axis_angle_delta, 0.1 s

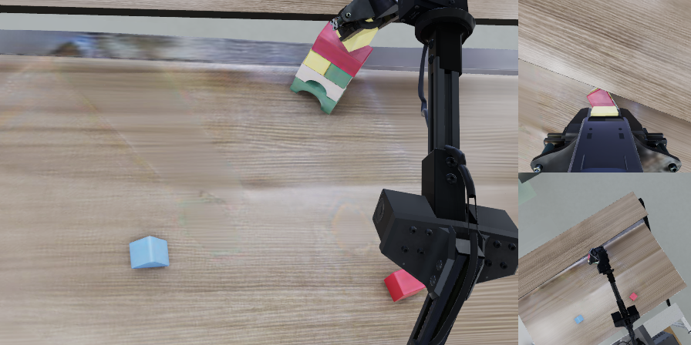R 468 -75 159, 25 9 -96, 36 -93 1, 29. Camera 10 249 779, 40 -26 -88, -13 -96 23

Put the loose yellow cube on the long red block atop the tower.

position: 0.0 0.0 -0.6; rotation: 0.28 0.95 -0.15 0.4; gripper: 1.7
